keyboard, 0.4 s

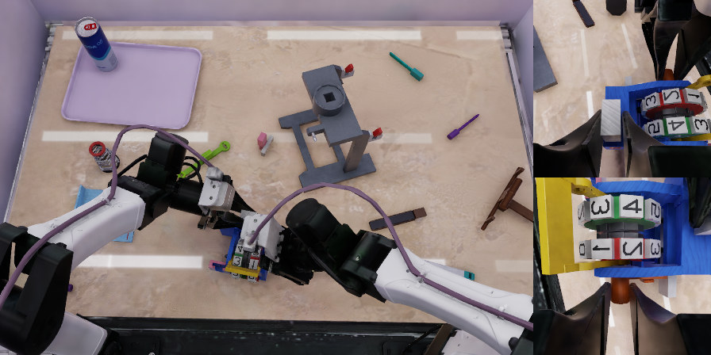R 0 836 162, -69 71 10, 20 6 98, 19. L -48 811 244, 95 26 -19, -19 0 -98, 16. Camera 907, -2 93 37, 100 2 0

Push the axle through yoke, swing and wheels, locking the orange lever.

R> r3 w2 k11 e1 j2 x19 L> x16
